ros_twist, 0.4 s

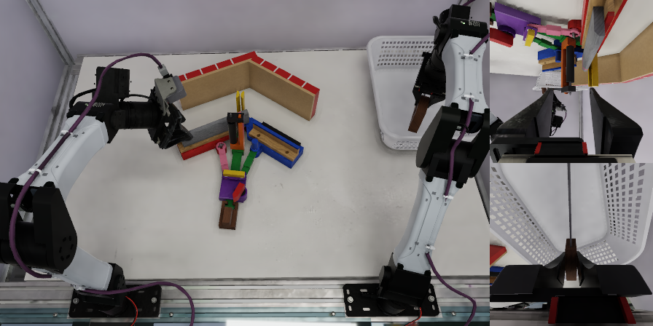R 458 -436 119, 25 -15 -96, -41 -91 4, 22. L 356 149 171, 34 -80 -50, 92 39 0, 52. Camera -177 -14 929, 50 3 -87, 0 -100 -3

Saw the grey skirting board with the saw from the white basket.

right_twist: {linear: {x: 0.000, y: 0.000, z: -0.034}, angular: {x: -0.01, y: -0.01, z: -0.01}}
right_gripper: {position: 0.000}
left_twist: {linear: {x: 0.000, y: 0.000, z: 0.000}, angular: {x: 0.00, y: 0.00, z: 0.00}}
left_gripper: {position: 0.052}
